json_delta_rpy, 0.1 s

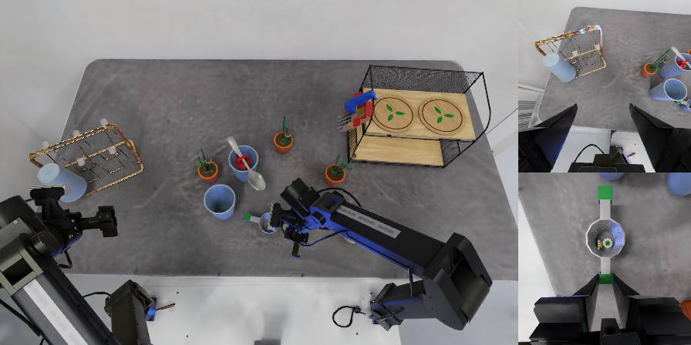R 205 -80 44, 5 23 -97, 97 -25 -1, 20. L 178 371 247, 57 6 -82, 10 -99 0, 90. Camera -7 2 887, 41 1 -91, 1 -100 -1

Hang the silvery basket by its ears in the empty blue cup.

{"right": {"position": {"x": -4.8, "y": 1.7, "z": 21.3}, "rotation": {"roll": -0.2, "pitch": 0.2, "yaw": -3.1}, "grip": 0.00}, "left": {"grip": 0.96}}
